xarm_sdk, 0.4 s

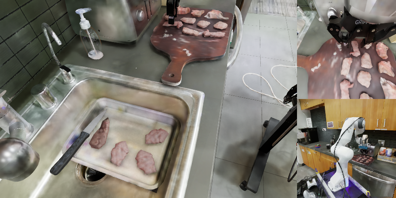R 577 187 57, 2 1 -100, 30 -95 0, 48. Camera 252 797 422, 39 -49 -78, -83 -56 -7
arm.set_servo_cartesian([576.8, 187.5, 57.3, -179.7, -1.5, 17.3])
arm.set_gripper_position(473)

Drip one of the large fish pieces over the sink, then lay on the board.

arm.set_servo_cartesian([544.9, 253.1, 92.7, -179.9, -0.6, 24.3])
arm.set_gripper_position(722)
